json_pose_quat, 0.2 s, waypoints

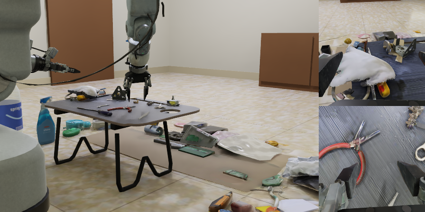R 467 -129 47, 24 33 -91, 86 -50 5, 59. L 428 219 133, 96 -13 -24, -13 -99 0, 101. Camera -505 -1156 295, 72 67 -19, 68 -73 0
{"right": {"position": [0.467, -0.129, 0.047], "rotation": [0.082, -0.846, -0.492, -0.189], "gripper": 0.059}, "left": {"position": [0.428, 0.219, 0.133], "rotation": [0.040, 0.787, -0.052, 0.613], "gripper": 0.101}}

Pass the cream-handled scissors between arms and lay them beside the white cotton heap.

{"right": {"position": [0.496, -0.145, 0.045], "rotation": [0.087, -0.864, -0.447, -0.216], "gripper": 0.060}}
